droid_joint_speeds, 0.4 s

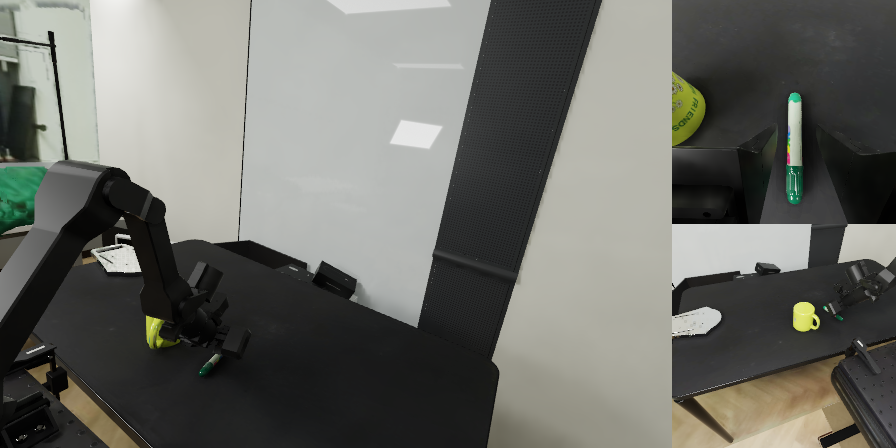R joints 16 131 57 24 0 0, 454 127 48, 62 17 -77, 27 -96 1, 36. Camera -19 -372 553, 86 43 -27, 48 -87 13

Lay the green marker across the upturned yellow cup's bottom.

[0.00, 0.18, 0.03, 0.15, 0.00, 0.01, 0.61]
